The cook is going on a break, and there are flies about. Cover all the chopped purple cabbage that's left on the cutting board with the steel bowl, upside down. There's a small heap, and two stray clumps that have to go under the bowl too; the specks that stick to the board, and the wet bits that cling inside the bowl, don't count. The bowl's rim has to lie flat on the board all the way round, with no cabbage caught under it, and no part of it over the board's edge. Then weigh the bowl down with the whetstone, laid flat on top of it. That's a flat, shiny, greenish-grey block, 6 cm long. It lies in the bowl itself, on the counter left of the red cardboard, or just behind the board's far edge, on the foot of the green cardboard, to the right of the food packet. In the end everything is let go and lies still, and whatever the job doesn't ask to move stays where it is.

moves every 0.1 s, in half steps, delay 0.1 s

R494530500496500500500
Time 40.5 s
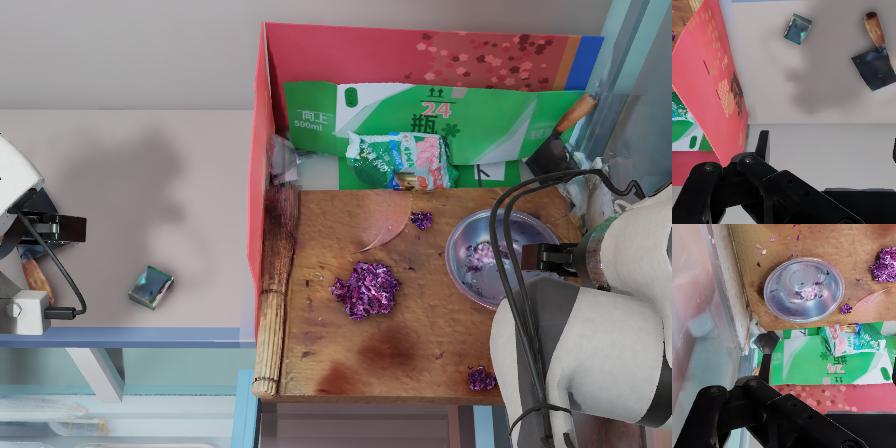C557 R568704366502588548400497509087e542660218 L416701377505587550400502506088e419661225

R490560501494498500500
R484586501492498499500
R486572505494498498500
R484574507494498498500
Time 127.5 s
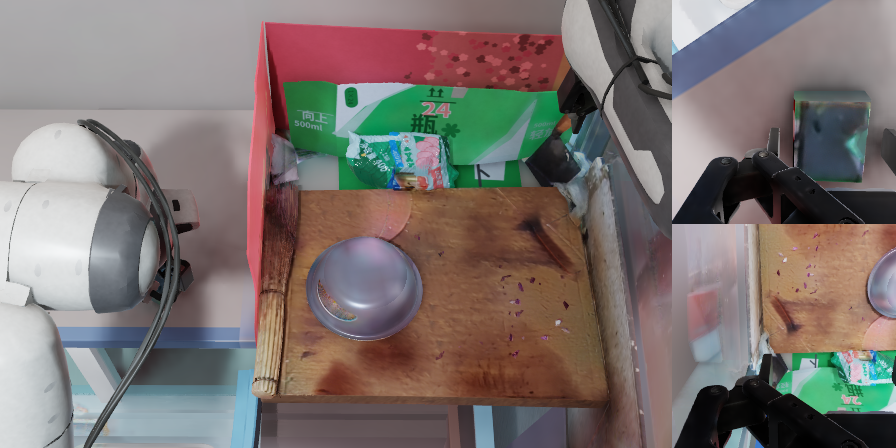C557 R580689400501600508400500503087e571635276 L426810420499600500415500552074e433657345

L500504504
hold
hold
hold
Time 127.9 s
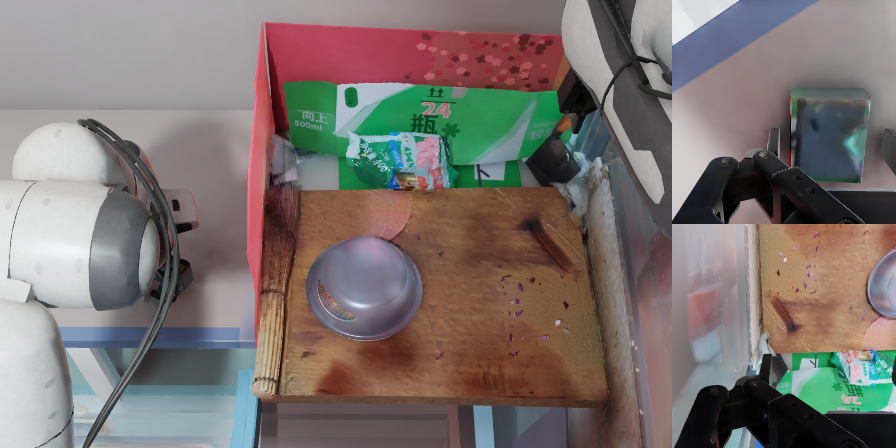C557 R580689400501600508400500503087e571635276 L426811421500600500415500552074e433658346

hold
hold
L497494492500500502490
L495490488500500502490
L495490488500500502460
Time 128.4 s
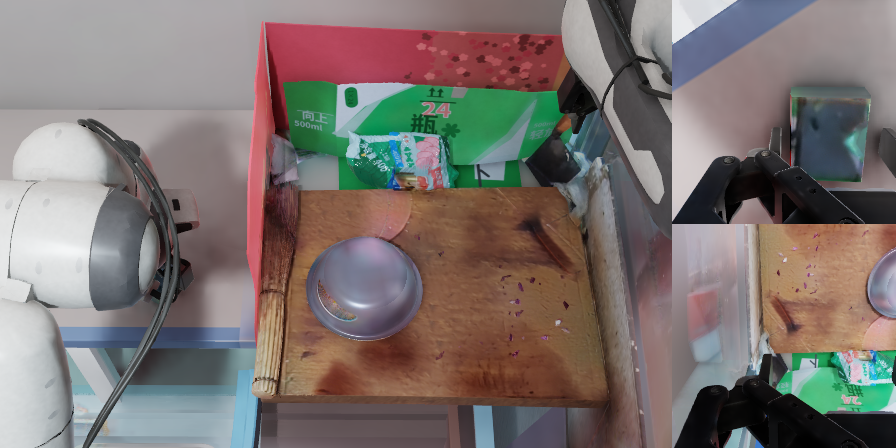C557 R580689400501600508400500503087e571635276 L426811421500600500415500552068e433658346

L495490488500500502460
L495490488500500502460
L495486486500500502460
L495488486500500502460
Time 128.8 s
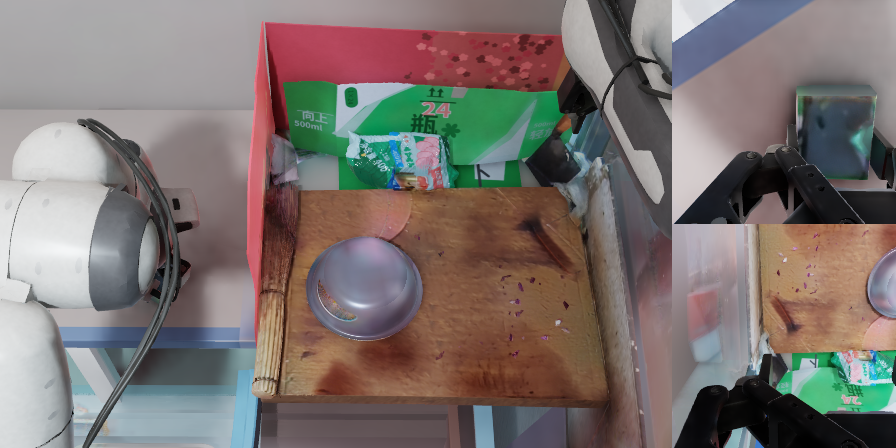C557 R580689400501600508400500503087e571635276 L426811421500600500415500552051e433658346

L495486486500500502460
L495486486
L495486486
L495486486
L495486486
L495486488
L495488492
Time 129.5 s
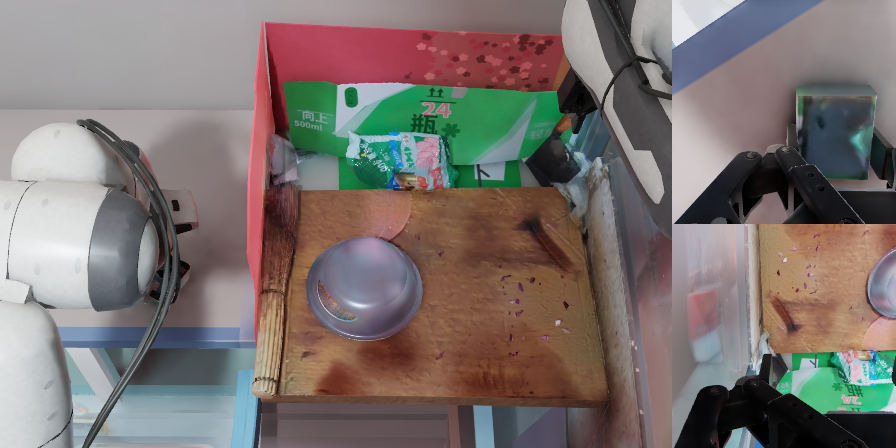C557 R580689400501600508400500503087e571635276 L426811420500600500415500552051e433658345

L498490496
L500496498
hold
hold
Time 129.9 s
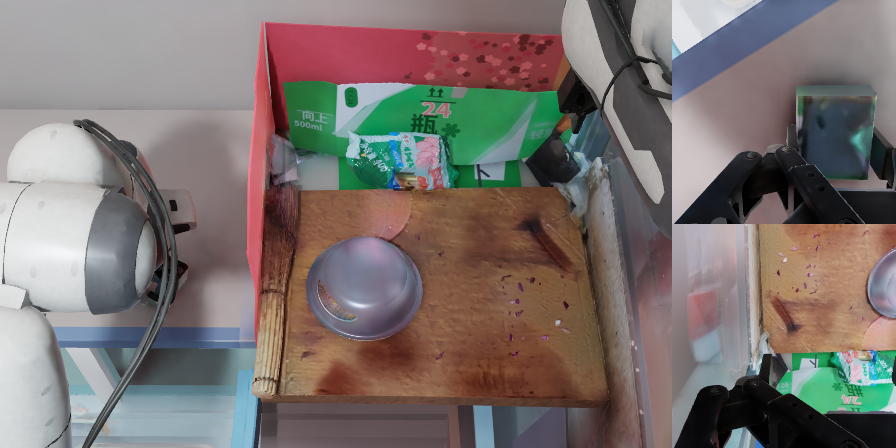C557 R580689400501600508400500503087e571635276 L426809419500600501415499552051e433656344

L498504502
L498504502
L498504502
L500504502
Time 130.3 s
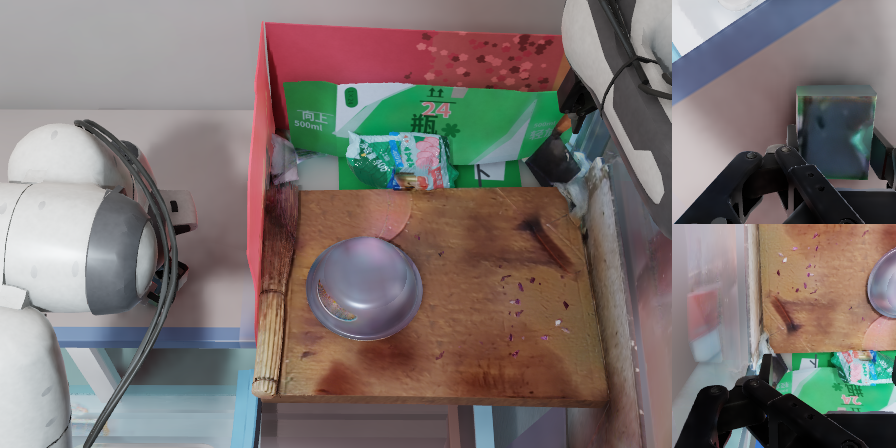C557 R580689400501600508400500503087e571635276 L426809419499600500415499553051e433656344

L500504502
L500504502
L500504502
L500504502
L500504502
L500504502
L500502504
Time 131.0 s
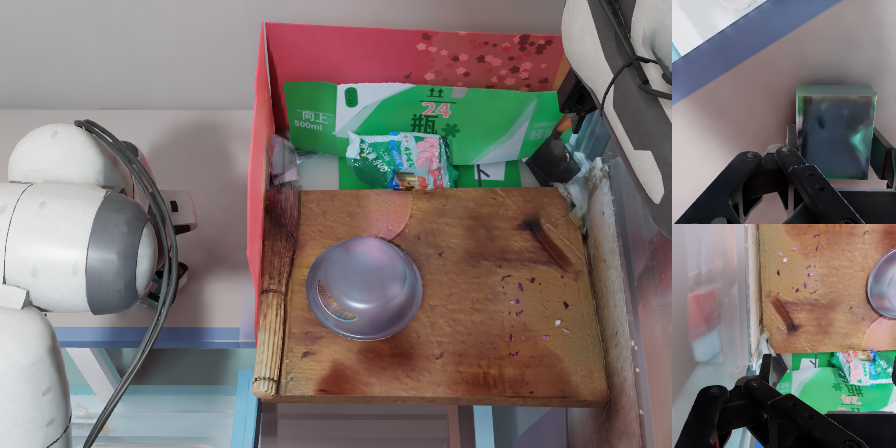C557 R580689400501600508400500503087e571635276 L426809419499600500415499552051e433656344

L500502504
L500500504
L500500504
L500500504
L500500504
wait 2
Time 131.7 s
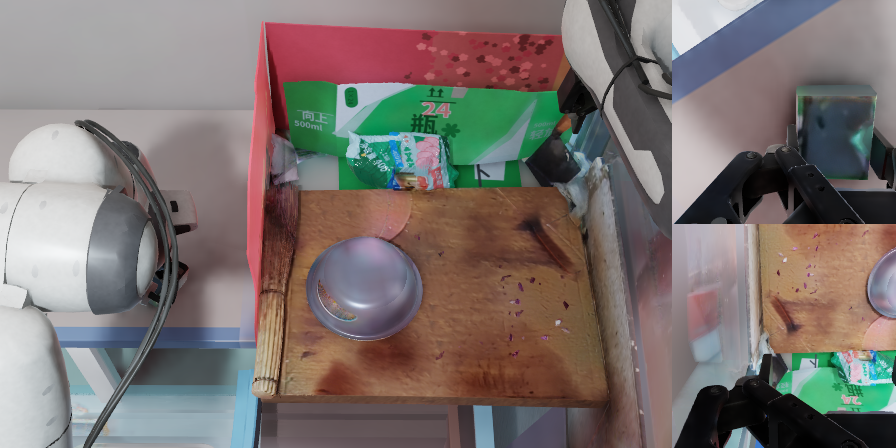C557 R580689400501600508400500503087e571635276 L426809419499600501415499552051e433656344

hold
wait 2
L502452500
L502406500
L512362495
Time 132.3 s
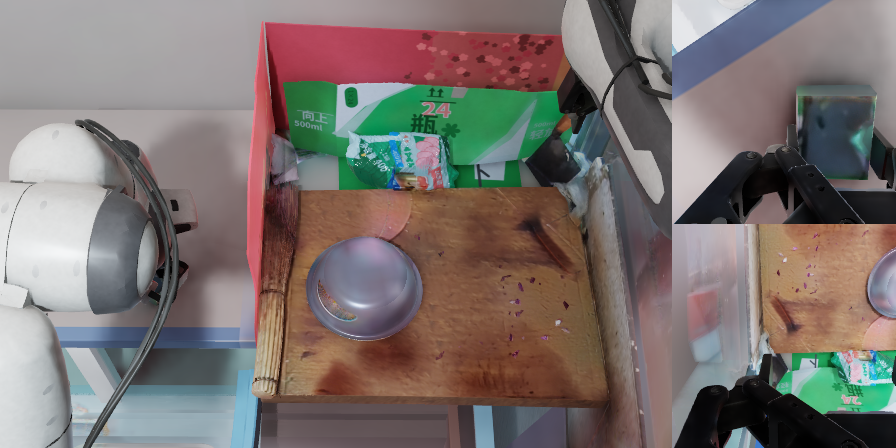C557 R580689400501600508400500503087e571635276 L425808420498600501415498552051e433656343

L523332486
L539320477
L534366468
L538374462
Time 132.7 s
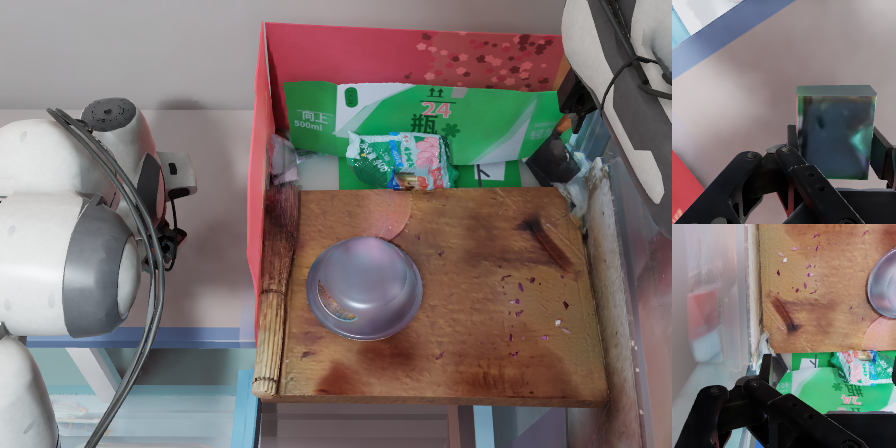C557 R580689400501600508400500503087e571635276 L428788424498600502415497552051e432647333

L537376458
L541364459
L548346463
L550336467
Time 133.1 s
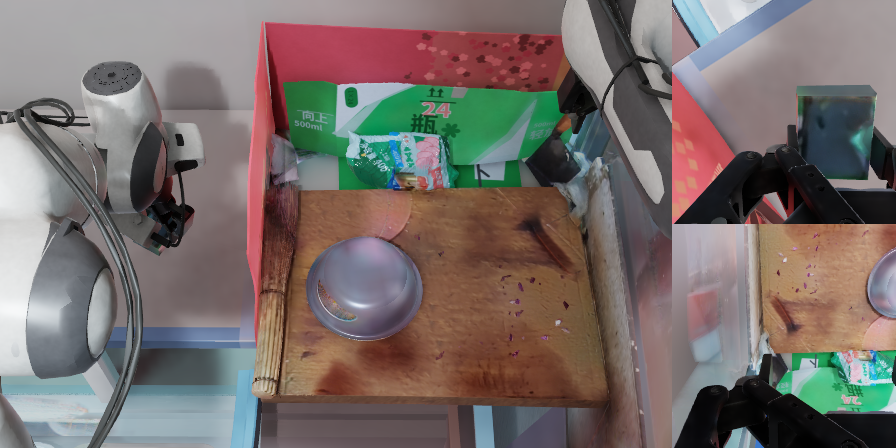C557 R580689400501600508400500503087e571635276 L434771422498600502415497552051e430640321

L548334471
L548336473
L558350474
L569362476
